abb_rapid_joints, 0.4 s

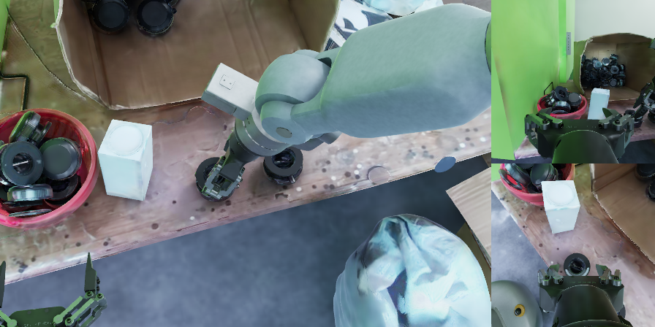R joints 45 73 -113 86 112 -22 -1, 542 -22 52, 22 31 -93, 81 -59 -1, 77. L joints 97 -82 -35 -128 -9 14 6, 425 215 154, 96 -12 -24, -12 -99 1, 103. Camera 99 39 953, 44 -11 -89, -23 -97 0
T_ROB_R: MoveAbsJ [45.2,73.0,-112.7,86.1,111.7,-21.7,-1.1], vmax, fine, tool0;
T_ROB_R: g_MoveTo 77.1;
T_ROB_L: MoveAbsJ [97.3,-81.9,-35.2,-128.4,-9.4,14.1,5.9], vmax, fine, tool0;
T_ROB_L: g_MoveTo 103.2;

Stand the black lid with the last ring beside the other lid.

T_ROB_R: MoveAbsJ [42.1,73.8,-113.2,84.3,110.9,-20.0,-0.7], vmax, fine, tool0;
T_ROB_R: g_MoveTo 77.8;
